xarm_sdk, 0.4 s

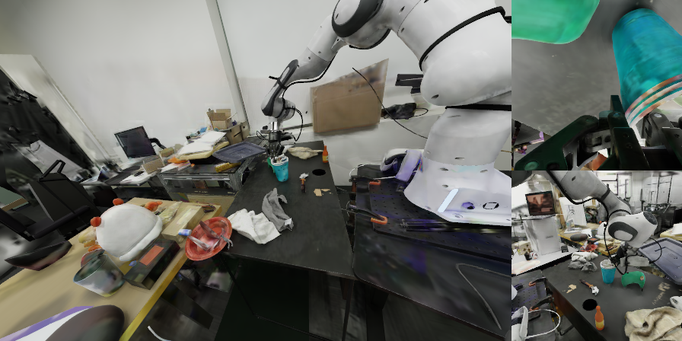R 589 -119 107, -6 58 -81, -95 22 23, 16. Camera 227 539 463, 54 -70 -46, -84 -50 -22
arm.set_servo_cartesian([589.3, -118.5, 106.5, 164.5, 32.3, -111.4])
arm.set_gripper_position(157)

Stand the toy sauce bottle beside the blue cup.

arm.set_servo_cartesian([588.6, -124.0, 113.5, 164.6, 32.2, -111.3])
arm.set_gripper_position(290)
